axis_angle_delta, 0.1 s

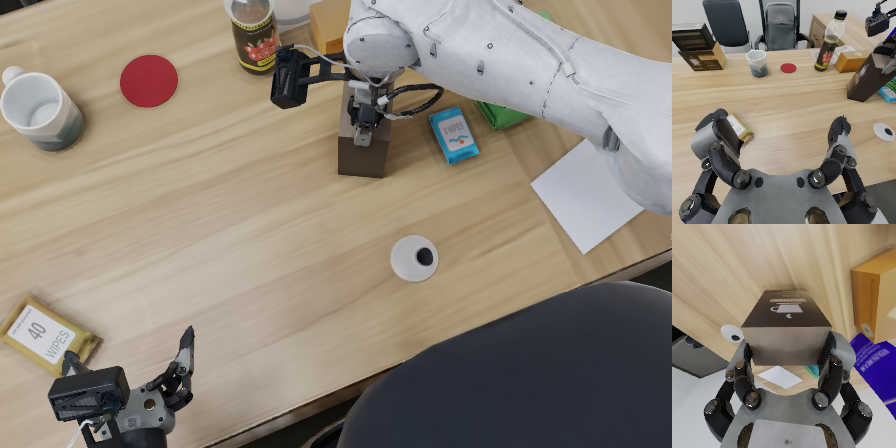R 545 -147 143, 4 6 -100, 88 -47 0, 97. L 356 228 217, 95 -18 -25, -17 -98 3, 120. Camera 180 49 1039, 25 -10 -96, -39 -92 0

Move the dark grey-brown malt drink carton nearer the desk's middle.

right position: -0.1 0.2 1.1; rotation: -0.23 0.02 -0.97 2.0; gripper: 8.6
